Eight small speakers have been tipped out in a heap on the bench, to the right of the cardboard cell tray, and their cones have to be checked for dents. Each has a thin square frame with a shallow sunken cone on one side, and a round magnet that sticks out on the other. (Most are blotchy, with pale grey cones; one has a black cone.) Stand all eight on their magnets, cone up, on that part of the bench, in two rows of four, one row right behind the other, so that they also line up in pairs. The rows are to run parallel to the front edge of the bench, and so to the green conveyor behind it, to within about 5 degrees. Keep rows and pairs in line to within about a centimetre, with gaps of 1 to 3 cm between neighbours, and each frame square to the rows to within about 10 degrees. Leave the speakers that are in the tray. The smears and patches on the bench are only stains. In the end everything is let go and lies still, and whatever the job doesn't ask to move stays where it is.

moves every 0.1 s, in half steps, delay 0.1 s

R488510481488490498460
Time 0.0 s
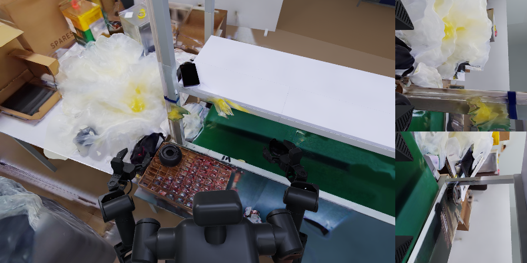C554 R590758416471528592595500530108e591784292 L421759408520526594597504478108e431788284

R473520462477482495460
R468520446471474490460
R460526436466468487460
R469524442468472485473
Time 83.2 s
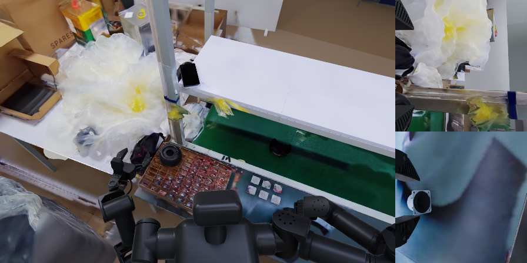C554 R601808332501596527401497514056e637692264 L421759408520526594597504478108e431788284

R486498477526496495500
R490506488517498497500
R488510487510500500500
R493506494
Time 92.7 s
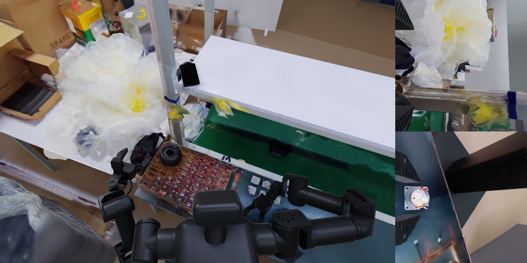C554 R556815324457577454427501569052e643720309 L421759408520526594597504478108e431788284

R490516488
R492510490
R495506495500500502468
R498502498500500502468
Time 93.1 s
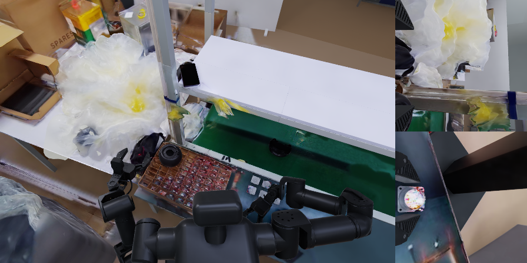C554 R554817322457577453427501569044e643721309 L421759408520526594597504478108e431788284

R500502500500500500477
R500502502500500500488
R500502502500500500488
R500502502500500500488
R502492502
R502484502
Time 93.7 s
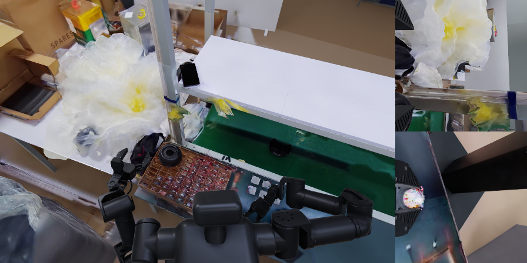C554 R555817322457577453427501568034e643721309 L421759408520526594597504478108e431788284

R504464503505498497490
R506450501509496496490
R522446503527490489490
R538448502543482482490
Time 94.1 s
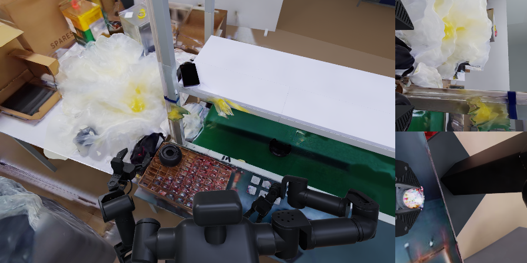C554 R558809322463583459424498565034e644715303 L421759408520526594597504478108e431788284

R535456499540482484490
R527470499533486487490
R514486501518494493490
R500494500
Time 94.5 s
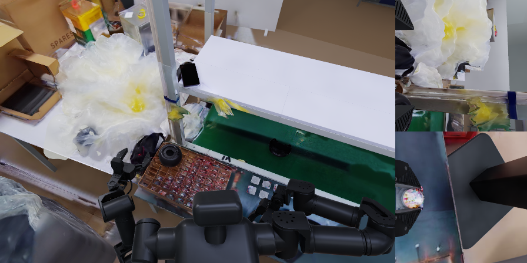C554 R563803322474594476418492556034e645706292 L421759408520526594597504478108e431788284

hold
hold
R500502510512486502490
R498506520522472503490
R497508524530464504490
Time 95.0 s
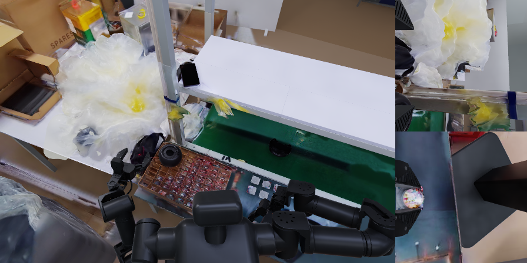C554 R564803324476595481413487547034e645706292 L421759408520526594597504478108e431788284

R495508523534458505490
R499508522534456505490
R497506524536456505490
R499506522536458505490
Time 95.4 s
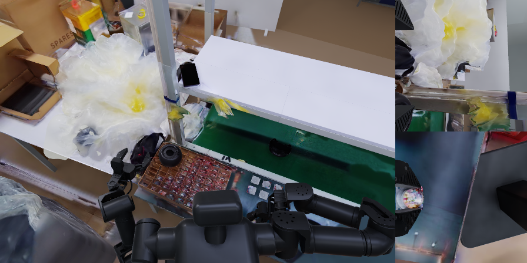C554 R563806329475597499404475511034e645706292 L421759408520526594597504478108e431788284

R496506520534456505490
R498508520534456505490
R496508520534456505490
R498508518534458505490
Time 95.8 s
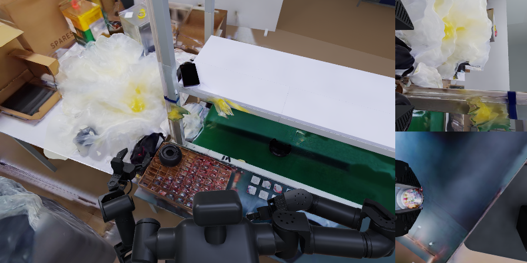C554 R562807334469594515408474472034e645705290 L421759408520526594597504478108e431788284

R496506518534456505490
R497508514534458503490e496478481
R495508513534458505490e495476483
R496512507530458504490
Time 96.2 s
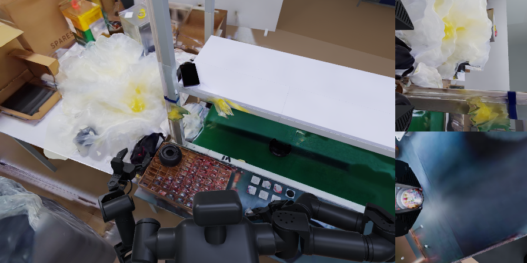C554 R561809339458586528424484437034e645702286 L421759408520526594597504478108e431788284

R498514510530458504490
R498514508525464505490
R503516507522472505490
R503518505512484502490
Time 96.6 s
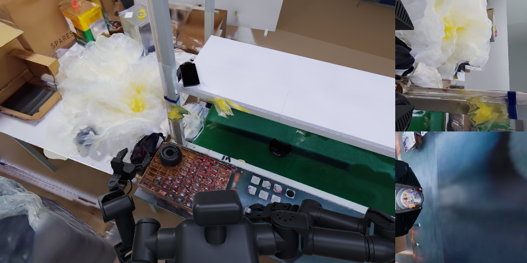C554 R560811342446578533446498416034e644701284 L421759408520526594597504478108e431788284

R502522502504494501490
R498516502
R500514498
R500508500500500500524
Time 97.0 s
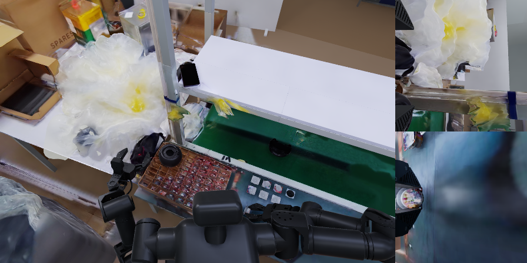C554 R561814343445577533448499415034e645702286 L421759408520526594597504478108e431788284

R500504500500500500524
R502502500500500500519
R502502500500500500508
hold
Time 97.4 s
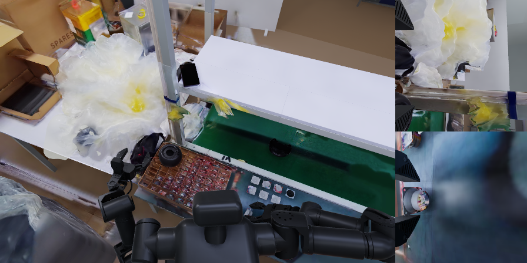C554 R561814343445577533448499415056e645702286 L421759408520526594597504478108e431788284

hold
hold
hold
R498500500494500491500
R498502500490500481500
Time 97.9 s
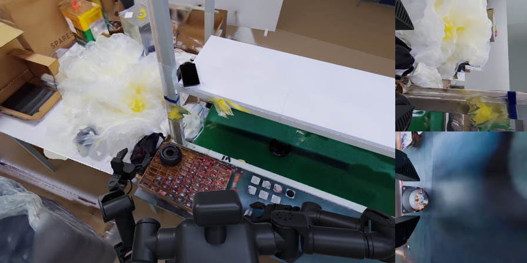C554 R562816342448580530447498415056e645704289 L421759408520526594597504478108e431788284

R488492510488498477500
R490492510483498472500
R487488516486496470500
R486490519488496471500
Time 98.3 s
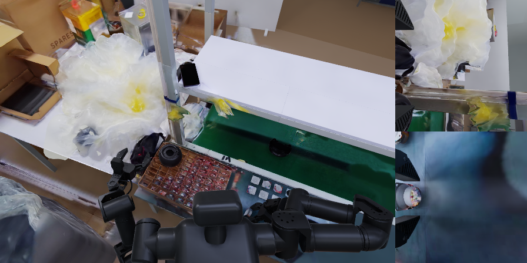C554 R561816341467592518446497416056e643713303 L421759408520526594597504478108e431788284

R488492518486496470500
R488494516484498470500
R488496516482498468500
R492500511479498465500
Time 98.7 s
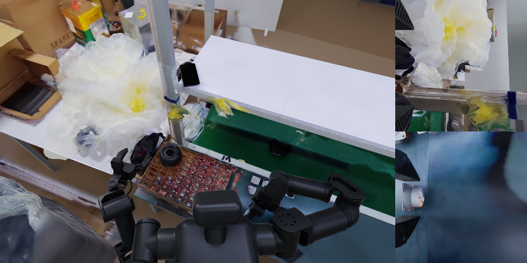C554 R560815342490599506446499416056e633725329 L421759408520526594597504478108e431788284

R492502509475498462500
R494502507474500458500
R498502510476500458500
R500504508478498459500
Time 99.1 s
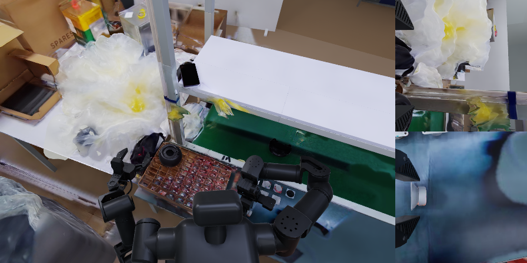C554 R559815342519597486446498416056e614728350 L421759408520526594597504478108e431788284

R500504508483498466500
R500504508485500472500
R503508507493500486500e447472530
R505510505e476474515
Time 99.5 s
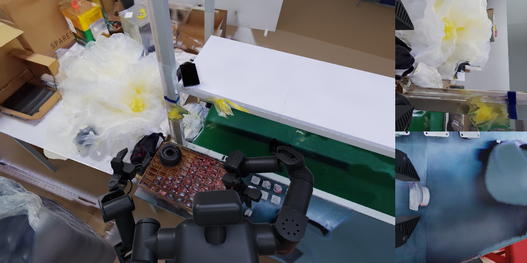C554 R558817342536590475446498416056e599726361 L421759408520526594597504478108e431788284

R507502508502498498476
R502500500500500498476
R500500500500500500483
R500500502500500500490
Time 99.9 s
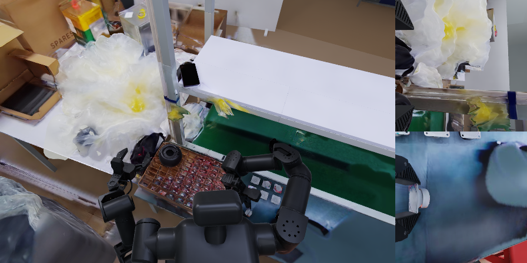C554 R559817343537590476446499416044e596723362 L421759408520526594597504478108e431788284

R500500502500500500490
R500500502500500500490
R502490500
R500482500
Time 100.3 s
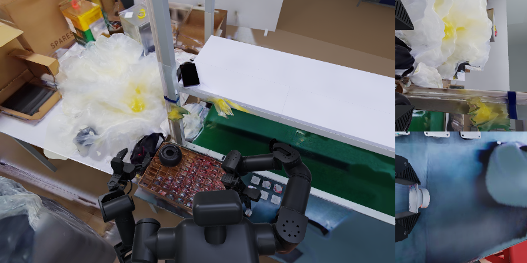C554 R559817343537590476446499416044e597722362 L421759408520526594597504478108e431788284

R504464503506504501490
R507450504510506502490
R525444507523518507490e576432467
R539446510536532512490e616432436
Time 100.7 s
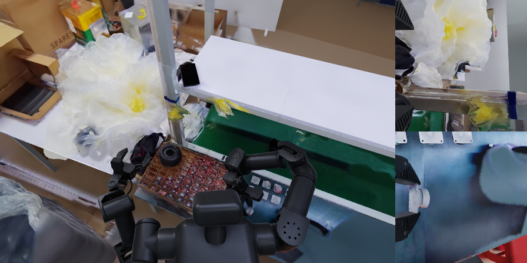C554 R561809343533592481440505420044e605716358 L421759408520526594597504478108e431788284

R539458508534530511490
R530470504529524510490
R515484499513512505490
R504494499
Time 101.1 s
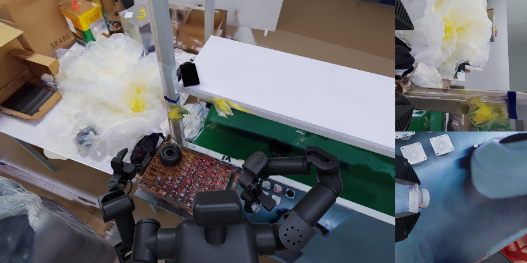C554 R567802345525597494427515434044e622709347 L421759408520526594597504478108e431788284

hold
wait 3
R524496503512510502490
R545492507523522507490
R560494506532532513490
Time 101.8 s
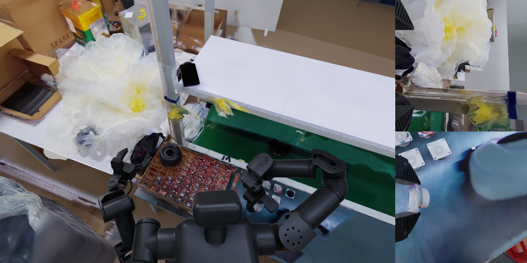C554 R572802346523597501422519441044e630710336 L421759408520526594597504478108e431788284

R567496510540538514490
R568500506542542515490
R567502504544544515490
R569506504543544517490
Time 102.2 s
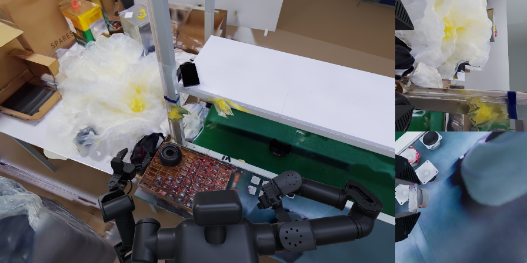C554 R587802350518595527407525473044e642717299 L421759408520526594597504478108e431788284

R569508502541544517490
R569510502542546515490
R567512504544544515490
R565518503543544517490e387528325
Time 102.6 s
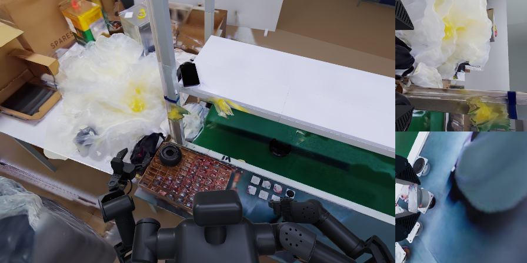C554 R602804353519584551402517509044e633727258 L421759408520526594597504478108e431788284

R565522501541546517490e379518358
R553536493534538515490
R542546495528532512490
R521542496515520507490
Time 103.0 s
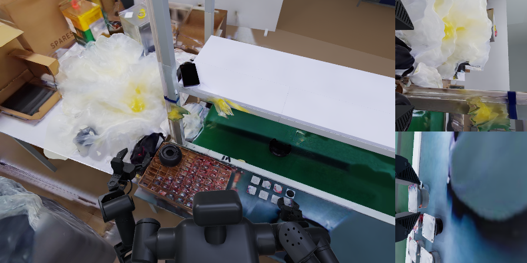C554 R614810354528569567408501538044e615732235 L421759408520526594597504478108e431788284

R503534496503506505490e496508501
R500520502e513498507
R500516498
R500508500500500500514
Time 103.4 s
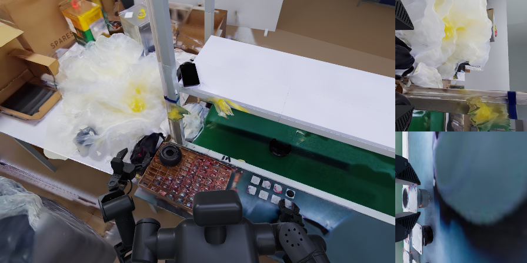C554 R615815353529569567409499541044e611735233 L421759408520526594597504478108e431788284

R500502502502500500509
R500500502502500500506
hold
hold
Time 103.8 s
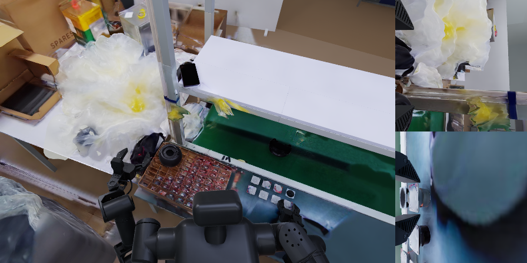C554 R615816354529568567409498541052e610734232 L421759408520526594597504478108e431788284

hold
R500476498
R499454496
R493426482500500500540
R488410469500500500540e499402475
R489416467498500498540e496390479
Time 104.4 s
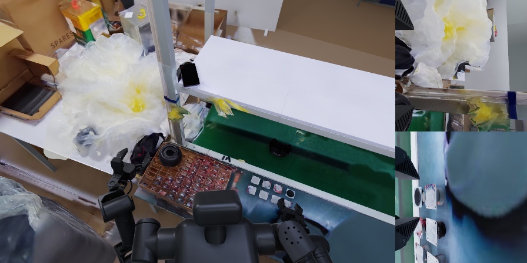C554 R613802351528568568409496541080e609725229 L421759408520526594597504478108e431788284

R489432465496500497528
R493448474498500498516
R496460481500500498508e489422496
R498478491e501446504
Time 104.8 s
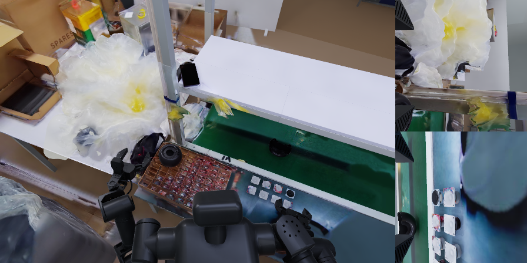C554 R612790346529568568409497542108e606709226 L421759408520526594597504478108e431788284

R495498493
hold
hold
hold
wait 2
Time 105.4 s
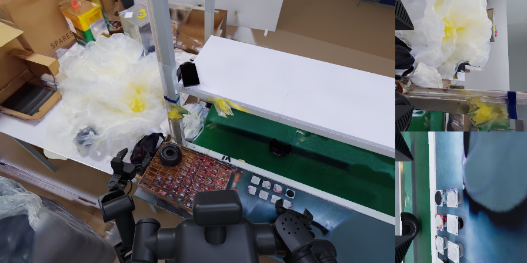C554 R611790345529568567409498541108e606704226 L421759408520526594597504478108e431788284

hold
hold
hold
hold
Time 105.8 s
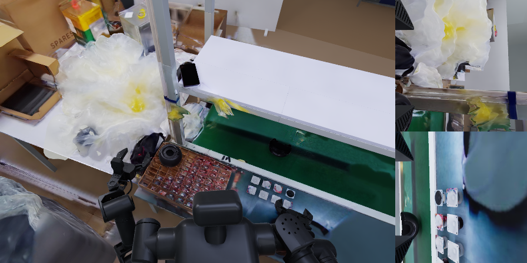C554 R611790345529568567409498541108e607704226 L421759408520526594597504478108e431788284

hold
hold
hold
hold
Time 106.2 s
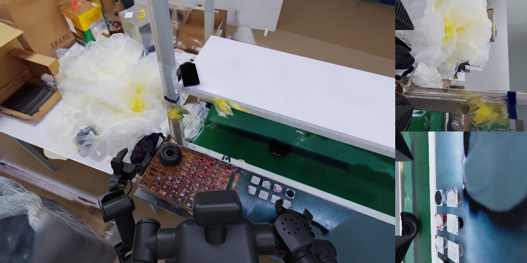C554 R611790345529568567409498541108e607704226 L421759408520526594597504478108e431788284

done
